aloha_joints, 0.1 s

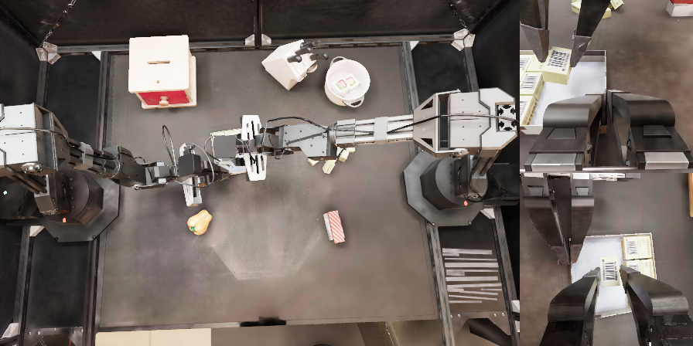R joints -9 23 10 -6 20 -12, 97 73 62, 12 58 -81, 98 7 20, 19. L joints 10 14 66 4 -53 1, 53 95 28, 10 -90 -42, -99 -11 1, 1. Camera -146 15 917, 22 -1 -98, -4 -100 0
[0.171, 0.240, 1.151, 0.074, -0.929, 0.011, 0.01, -0.154, 0.404, 0.175, -0.113, 0.355, -0.215, 0.32]

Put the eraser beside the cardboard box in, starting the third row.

[0.171, 0.240, 1.151, 0.074, -0.929, 0.011, 0.00, -0.172, 0.436, 0.132, -0.035, 0.338, -0.322, 0.09]
